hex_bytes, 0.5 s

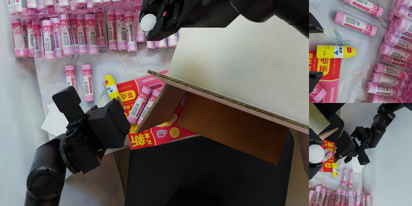R -159 476 100, -65 58 -48, -43 23 87, 28. L -394 788 -49, -16 89 43, 94 0 35, 65. Camera 867, -31 95 -5, 95 31 0

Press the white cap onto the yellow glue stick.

800800800800800800E2781280E8E07FD80B803715
